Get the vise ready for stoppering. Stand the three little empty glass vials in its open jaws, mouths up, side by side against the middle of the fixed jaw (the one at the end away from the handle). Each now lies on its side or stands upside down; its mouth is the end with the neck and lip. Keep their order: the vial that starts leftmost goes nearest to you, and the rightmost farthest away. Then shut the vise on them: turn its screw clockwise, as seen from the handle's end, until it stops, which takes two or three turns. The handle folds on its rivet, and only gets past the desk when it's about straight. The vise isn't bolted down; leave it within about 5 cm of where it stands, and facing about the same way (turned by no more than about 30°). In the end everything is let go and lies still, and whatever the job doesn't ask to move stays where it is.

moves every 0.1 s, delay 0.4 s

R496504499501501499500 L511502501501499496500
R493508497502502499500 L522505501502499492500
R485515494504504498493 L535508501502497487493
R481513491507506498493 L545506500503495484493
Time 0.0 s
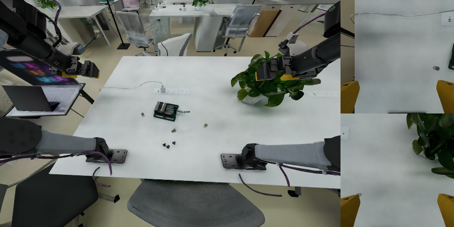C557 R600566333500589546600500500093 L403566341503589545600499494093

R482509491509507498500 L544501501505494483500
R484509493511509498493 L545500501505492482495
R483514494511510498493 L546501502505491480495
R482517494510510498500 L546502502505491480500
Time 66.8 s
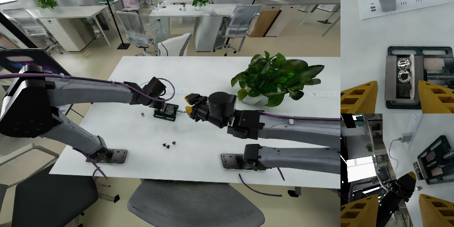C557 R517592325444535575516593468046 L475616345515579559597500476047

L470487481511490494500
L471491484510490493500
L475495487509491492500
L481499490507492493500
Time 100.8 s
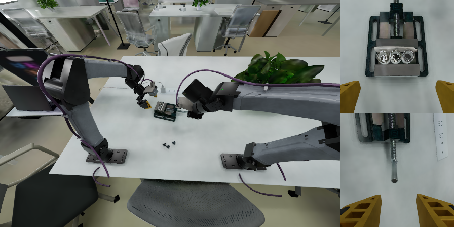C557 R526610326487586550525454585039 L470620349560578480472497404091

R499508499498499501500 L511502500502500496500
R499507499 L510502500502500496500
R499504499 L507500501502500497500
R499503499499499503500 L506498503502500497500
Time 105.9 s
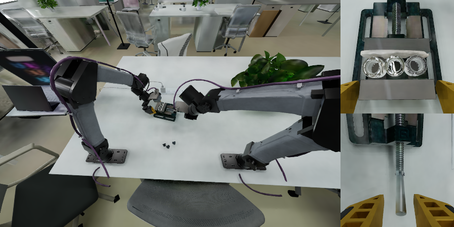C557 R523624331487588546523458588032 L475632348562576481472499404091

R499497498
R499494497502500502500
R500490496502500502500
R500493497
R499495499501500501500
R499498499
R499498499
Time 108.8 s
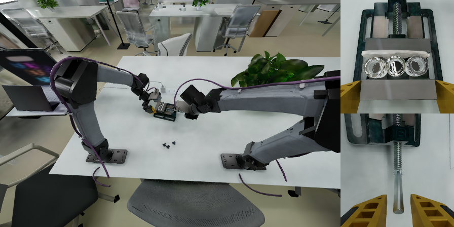C557 R523623331486587547523457587023 L475632348562576481472499404083

R500499500500500500495 L499500500500500501495
R500499500500500500495 L500500500500500501495
R500499500500500500495 L500500500500500501508
R500499500501500500495 L499500500
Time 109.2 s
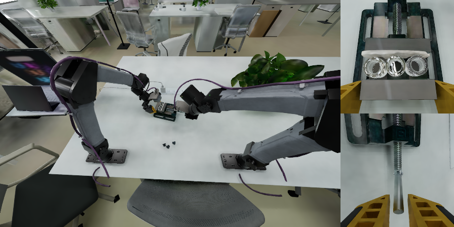C557 R523623331486587547523457587016 L475632348562576481472499404080

R500498500501500500495 L499500500
R500498500501500500495 L499500500
R500499500501500500495 L500500500
R502501500500499502508 L500500500
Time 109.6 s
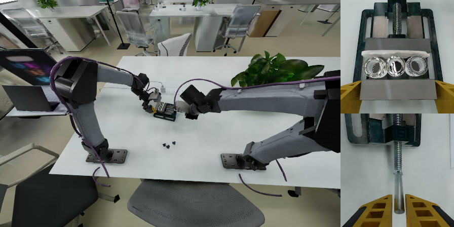C557 R523623331486587546523457587011 L475632348562576481472499404080

R504503499499499503500
R507505499500499503500
R509507498499498503500
R512510499
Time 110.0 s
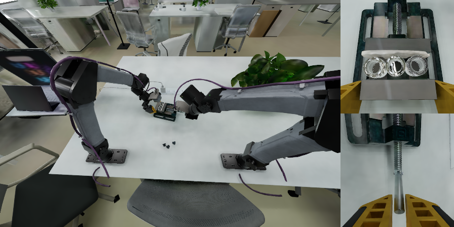C557 R523623331486587546523457587011 L475632348562576481472499404080

R514513500
R517518500
R520523501498500497500
R522529502497501495500
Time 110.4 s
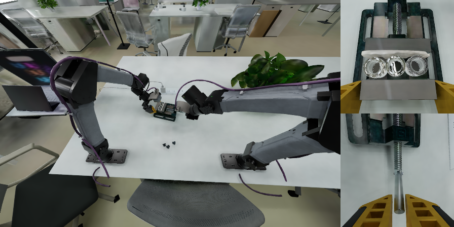C557 R524624331482586547523457587011 L475632348562576481472499404080

R525535502496502493500
R524534502496502492500
R523535502496502492500
R520535503496502492500
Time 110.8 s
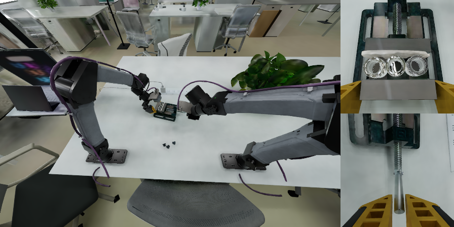C557 R524624331476585547523458588011 L475632348562576481472499404080

R518533502496502492500
R517534503496502493500
R515531502497501494500
R514530502497501494500
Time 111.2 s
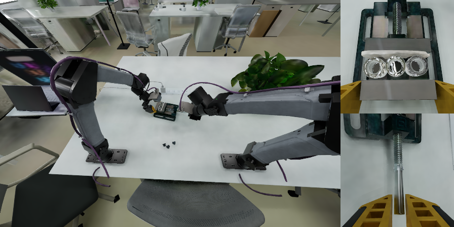C557 R527627332478585547523458588011 L475632348562576481472499404080

R513529502497501495500
R512528502497501495500
R511523502499501495500
R510519502499502494500
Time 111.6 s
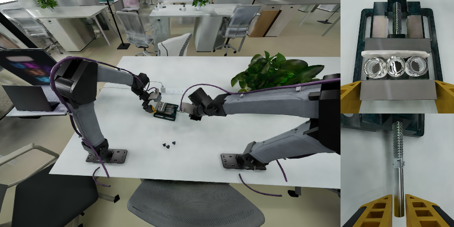C557 R529630334480586547523458588011 L475632348562577481472499404080

R510517502499502495500
R510517502499502495500
R510517501499502495500
R510517501499502495500
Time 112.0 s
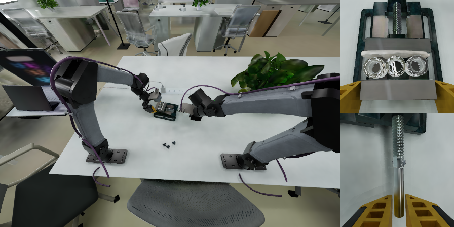C557 R530631334480586547523458588011 L475632348562577481472499404080

R510517501499502495500
R510517502499502495500
R510517502499502495500
R509516501499502495500
R509515501499502495500
R509515501499501495500
R509514500499501495500
R509514500499501496500
R509514500499502496500
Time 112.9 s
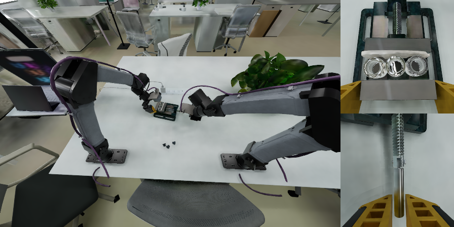C557 R530632334481586547523457587011 L475632348562577481472499404080

R509514500499502496500
R509514500499501496500
R509514500499501496500
R509513500499501496500
R509513500498502496500
R509513500498502496500
R509513500498502496500
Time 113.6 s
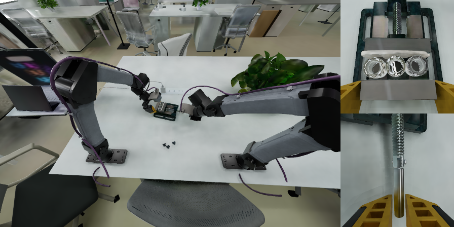C557 R530632335481586548523457587011 L475632348562577481472499404080

R509513500498502496500
R509513500498502496500
R508512500498501496500
R508510499499501496500
R507507497499501497500
R507506497499501497500
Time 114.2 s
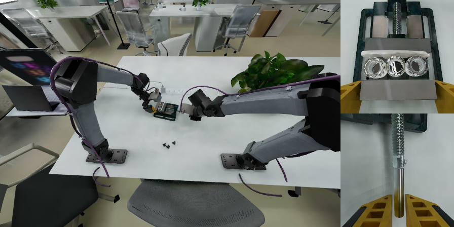C557 R530633335481586548523457587011 L475632348562577481472499404080

R507506496498501497500
R507505496498501497500
R507505496498501497500
R507505496498501497500
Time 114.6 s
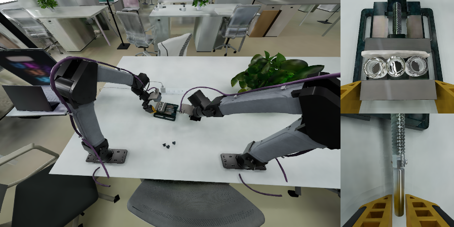C557 R530634335482586548523456587011 L475632348562577481472499404080

R507505496498501497500
R507505496498501497500
R507505496498501497500
R507505496498501497500
R506505497498501498500
R505504497
R506504497
R505504497
R505504497
R505504497
R505504497
R505504497499501498525
R505504497499501498525
R499499499500500500514
R500500500500500500500
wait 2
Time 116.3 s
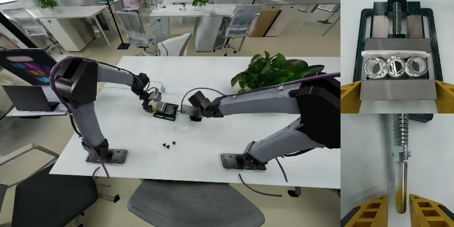C557 R535638334488588546522457588035 L475632348562577481472499404080

hold
hold
R498500499
hold
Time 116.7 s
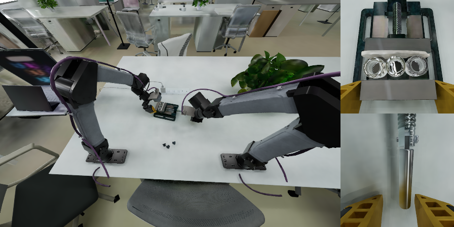C557 R535638334489588547522456587035 L475632348562577481472499404080

R499500500
R500500500500500500500
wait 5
R497492499501500500500
R494485499502500501500
R491477496503500501500
R486470492504499501500
R479469491509498503500
R470467493515496505500
R462469499522494507500
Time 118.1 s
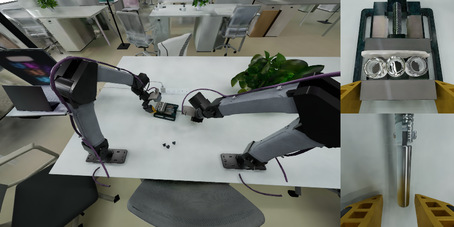C557 R536638334492588547523455586035 L475632348562577481472499404080

R459473503526493507500
R454470509530494510500
R449465513532494512500
R450465514531495513500
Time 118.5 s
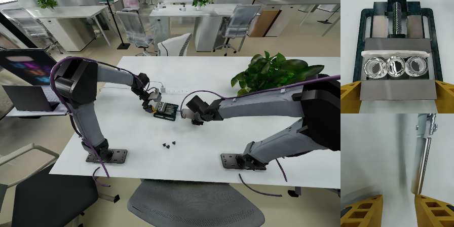C557 R536637329498586550516450585035 L475632348562577481472499404080

R453467513528495513500
R456467513524495513500
R462468511519496513500
R466471512515496513500
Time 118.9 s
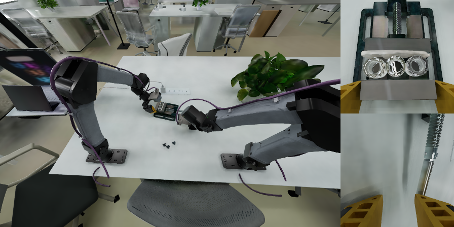C557 R529636328496573568509432573035 L475632348562577481472499404080

R469474512512496513500
R469479511511496512500
R470480511510496511500
R472479510509496511500
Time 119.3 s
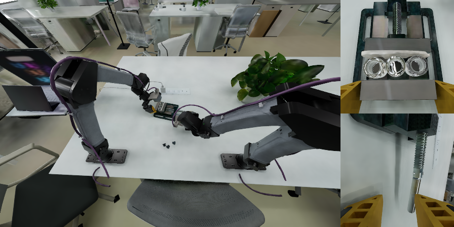C557 R524633330493562578509422562035 L475632348562577481472499404080

R472478510507495512500
R471479509506495512500
R472480508505495511500
R474480507504495511500
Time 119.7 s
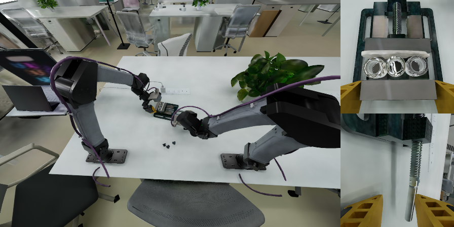C557 R522634332492558581509420559035 L475632348562577481472499404080

R475480506504496511500
R474480505504496511500
R474480505504495511500
R474480505504495511500
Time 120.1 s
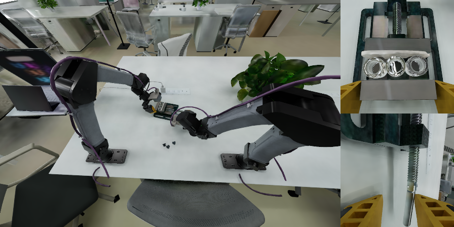C557 R521634333491557582509419558035 L475632348562577481472499404080

R474480505504495511500
R474480504504495511500
R474480504504496511500
R475481504503496511500
R476481504503496510500
R476481504503496510500
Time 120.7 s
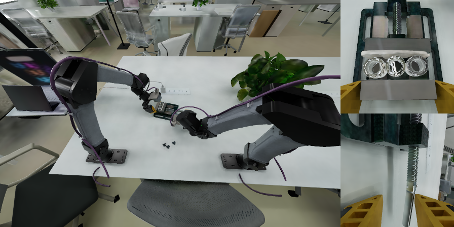C557 R521634333491557582509419557035 L475632348562576481472499404080

R476482504503496510500
R476481504503496510500
R476481504503496510500
R476481504503496510500
R476481504503496510500
R476482504503496510500
R478483503503496510500
R484486502503497507500
R489490501502498505500
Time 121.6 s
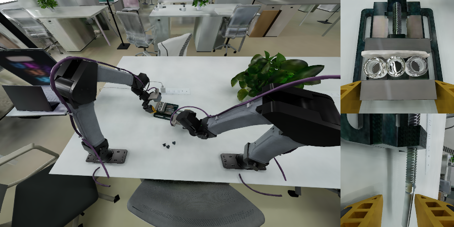C557 R521633333490556582510419557035 L475632348562576481472499404080

R490490501502498504500
R491491501501498504500
R491491501501498504500
R490491501502498505500
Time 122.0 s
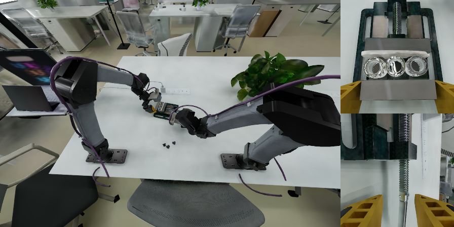C557 R518631334487555583513418556035 L475632348562576481472499404080

R490490500502498504500
R491490501502498504500
R492491501501499504500
R492491501501499504500
R491491500501499504500
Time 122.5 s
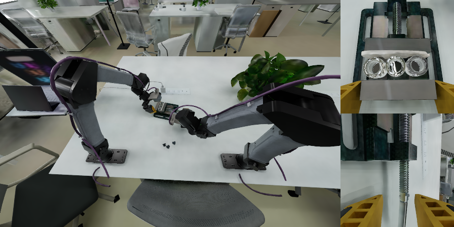C557 R518631334486555583513418556035 L475632348562576481472499404080

R491491500501499504500
R492491500501499504500
R492492501501499504500
R493492500501499504500
R492492500501499504500
R492492500501499504500
R493492500501499504500
R493492500501499504500
R493492501501499504500
R492492500501499504500
R487490502502497506500
R481488503502496507500
R480490507503496507500
R479492510503496506500
R482497513503496505495
R485500515503497504495
R488499517503498504500
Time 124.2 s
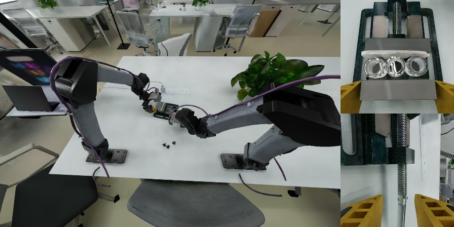C557 R515630335483554583514418556035 L475632348562576481472499404080

R487498516502498504500
R488495512502497505500
R489493509502498505500
R491494507502498504500
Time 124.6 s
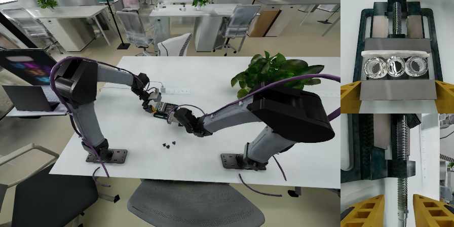C557 R513633338482553583513418555031 L475632348562576481472499404080

R495496505502499503500
R498498504502500501500
R500498502
R502500501501501500500
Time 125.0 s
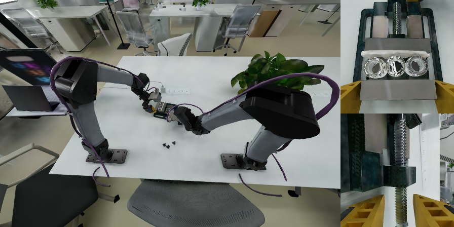C557 R512633341481553583513418555031 L475632348562576481472499404080

R503500501
R503500501
R503500501
R503500501
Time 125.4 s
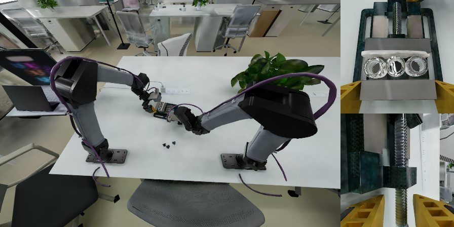C557 R513634341482552583513417555030 L475632348562576481472499404080

R503500501
R503500501
R502500500
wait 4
R501500500501501499492 L500500499500500500490
R501500500501500499492 L500500500
R501500500500500499484
R500500500500500500485
R500499500500500500488
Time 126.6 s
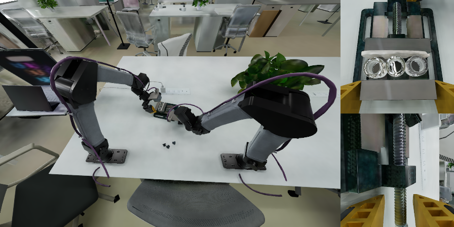C557 R513634341482552583513417554027 L475632348562576481472499404080

R500501499500500500491
R500501499500500500495
R500501499499500500495
R499497499492500504495
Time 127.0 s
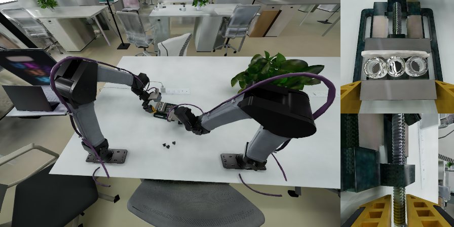C557 R513633342482551584513417554013 L475632348562576481472499404080

R498492500485501508490
R498492499478500510490
R498491498473500511490
R498494497471500511490
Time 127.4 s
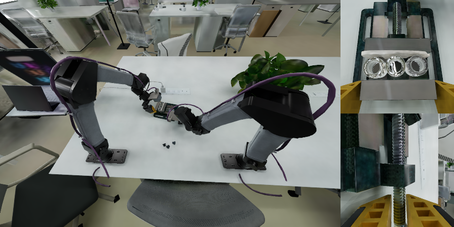C557 R513633342482551584513417554013 L475632348562576481472499404080

R498496496470500510490
R499498494470500510490
R500500493470500509490
R500502492470500508490
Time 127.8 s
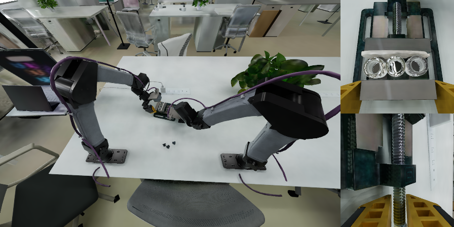C557 R513634341479567571517431570013 L475632348562576481472499404080

R500503491469500508490
R500502490468500508490
R500502489468500508490
R501501487468499507490
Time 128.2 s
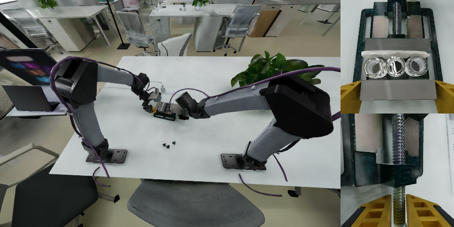C557 R513635340474582551521453586013 L475632348562576481472499404080

R501501486468499507490
R501500485468498507490
R501499484468498507490
R501498483468498507490
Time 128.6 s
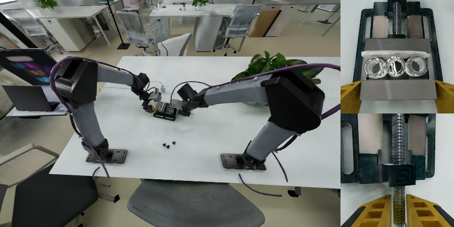C557 R513635339468591527524480595013 L475632348562576481472499404080

R501497482467498507490
R502496482467499507490
R502495482467499507490
R502494481467499507490
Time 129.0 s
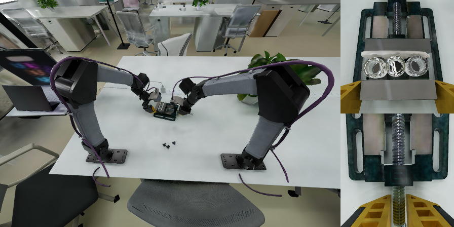C557 R512635338461592503524507597013 L475632348562576481472499404080

R502492481467500507490
R502491481466500507490
R502489482466501508490
R501488483466501508490
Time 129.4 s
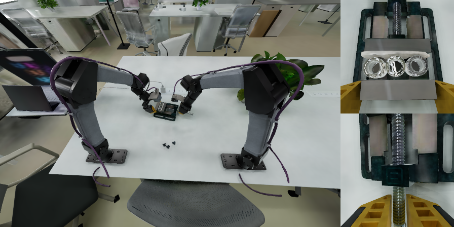C557 R512635338455587479523534591013 L475632348562576481472499404080

R501487484465502508490
R501489487470501507490
R501490490475501506490
R501492493479500505490
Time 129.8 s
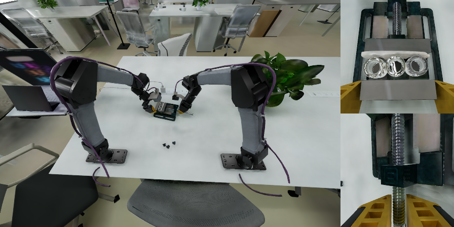C557 R512634337450576458520558579013 L475632348562576481472499404080

R501493495483500504490
R501495497489500503490
R501497500496499501490
R501498500
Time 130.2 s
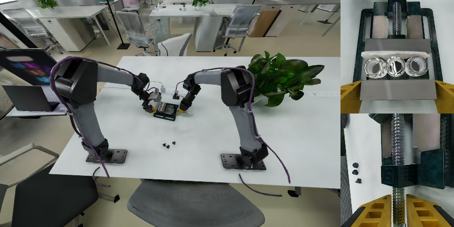C557 R512634336446562443517574565013 L475632348562576481472499404080

R501498500
R501498500
R501498500
R501498500
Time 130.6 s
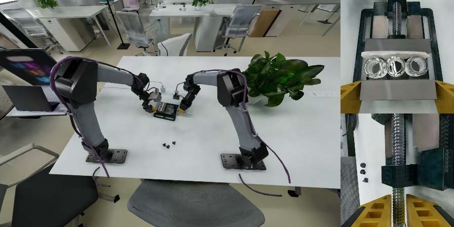C557 R512634336445558440516578560013 L475632348562576481472499404080

R501498500
R501498500
R501498500
R501498500
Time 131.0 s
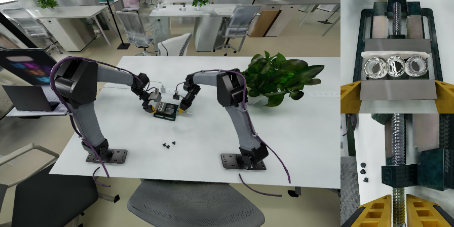C557 R512634336445557439515579560013 L475632348562576481472499404080

R501498500
R500498500
hold
R500498500
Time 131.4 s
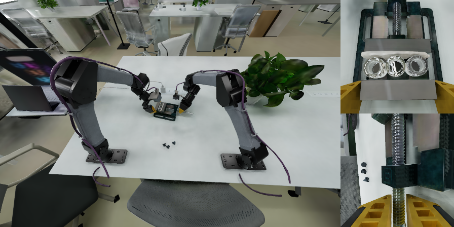C557 R512634336446557438515579559013 L475632348562576481472499404080

R500498500500500501515
R500498500500500501515
R500498500499501501512
R499498497
R497497494497501500500
R496498493496501499500
R495496493504500497505
R494494493511500495505
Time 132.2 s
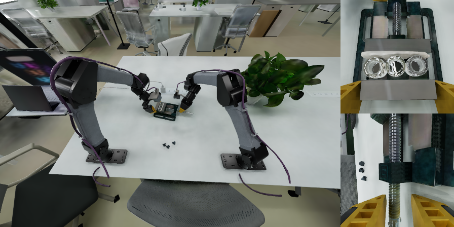C557 R513634338445558440514577562026 L475632348562576481472499404080

R493493494518500494507
R493491497524501493505
R491491501526502493506
R490489504527504494500
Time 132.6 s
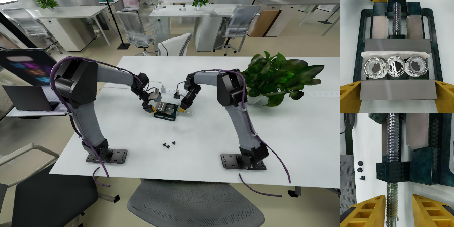C557 R513635338445559441513576564030 L475632348562576481472499404080

R488487508528504496500
R488485508529505496500
R488484509529505497500
R488484509529506497500
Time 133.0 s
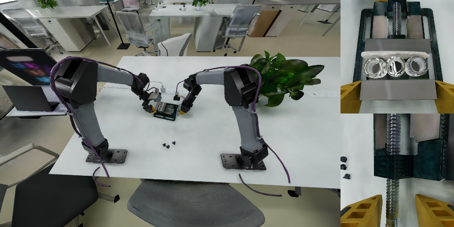C557 R514636337452576456517557580038 L475632348562576481472499404080

R488483510529506498500
R489482511529506499500
R489480511530506499505
R489479511530507500505
